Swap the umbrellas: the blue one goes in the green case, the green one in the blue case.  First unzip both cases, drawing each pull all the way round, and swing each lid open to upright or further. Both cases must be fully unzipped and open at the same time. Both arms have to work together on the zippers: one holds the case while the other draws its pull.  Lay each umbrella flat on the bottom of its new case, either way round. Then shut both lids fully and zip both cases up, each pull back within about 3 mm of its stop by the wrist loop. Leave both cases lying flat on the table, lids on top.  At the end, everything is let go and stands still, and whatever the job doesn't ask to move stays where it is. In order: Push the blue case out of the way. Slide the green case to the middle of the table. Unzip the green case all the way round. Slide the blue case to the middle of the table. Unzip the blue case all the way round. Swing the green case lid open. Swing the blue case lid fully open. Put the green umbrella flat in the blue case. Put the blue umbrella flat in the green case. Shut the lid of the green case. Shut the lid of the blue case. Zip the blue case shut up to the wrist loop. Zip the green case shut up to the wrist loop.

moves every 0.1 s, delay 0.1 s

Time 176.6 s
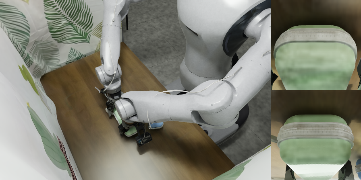C556 R480716362517594471588499548119e478613447 L490719339497600503411499453090e553611312

R499478499 L500500502500500500477
R498483500 L500500502500500500477
R497489503503495503500 L500500502500500500477
R496494505508491507500e501497492
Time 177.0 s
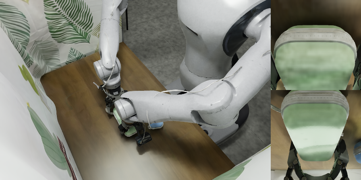C556 R480708362517594472587499549120e476610449 L490719339498600502411499453084e552611312

R495495505509489509500e502498487 Le503505499
R498495503508489507500 Le504506498
R497497502503470509500
R498499499497452509500
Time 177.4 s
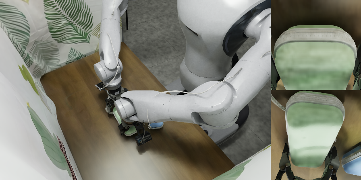C556 R478706364511598485575502567120e477608445 L490719340497600502412499453084e553612312

R499500500495448508500
R498500501495448509500e501476486
R499500502496444509500e503463477
R497499504496437511500e507460473
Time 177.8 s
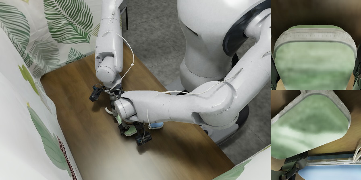C556 R479706363510598484516514598120e478603441 L490719340497600503412499453084e553613312

R495497509503453510500e509467473
R493496513509472510500e511475475
R494496504506489507500
R496496502505492506500
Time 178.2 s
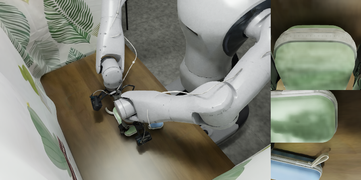C556 R478705365506600493462509592120e481592431 L490719340497600503412499453084e553613312

R495497505507491507500
R496497502506493505500
R497498500503496503500e507492489
R497499500e504494494
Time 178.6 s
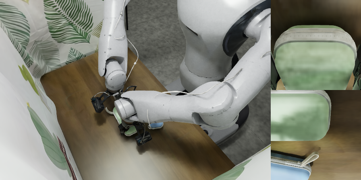C556 R477704367501600501454500589120e483590427 L490719340497600503412499453084e553613312

R497499499
hold
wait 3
R512505504499497500500
R526510509499493500500
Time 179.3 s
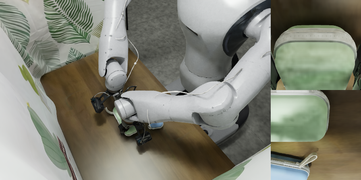C556 R477704367498600501452499588120e484589425 L490719340497600503412499453084e553613312

R530510511500492499500
R519520505500492499500
R510531500500492499500e508517486
R508531501501493499500e509518485
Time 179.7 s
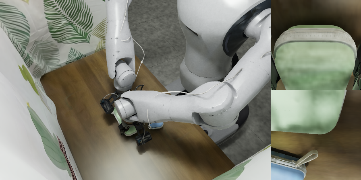C556 R485711369499600499443500582120e484591425 L490719340497600503412499453084e553613312

R504523501501497500500
R500520500
R495513508
R489505515
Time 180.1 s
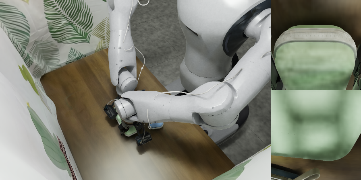C556 R486720369500600499440500580120e486596422 L490719339497600502412499453084e553613312

R487501518
R485501521501501501500
R484501524
R483501527
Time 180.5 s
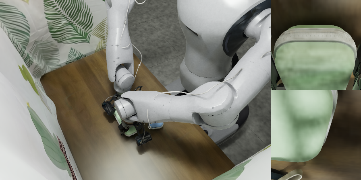C556 R483720375501600499440501580121e483596426 L490719339497600502412499453084e553613312

R485501525501500501500
R487500522
R489500517
R490500514
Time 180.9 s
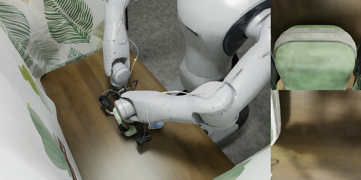C556 R478720383500600500440500580121e481593431 L490719340497600503412499453084e553613312

R490501512500502501500
R490501512500505501500
R489500509501507501500
R489500506501509500500
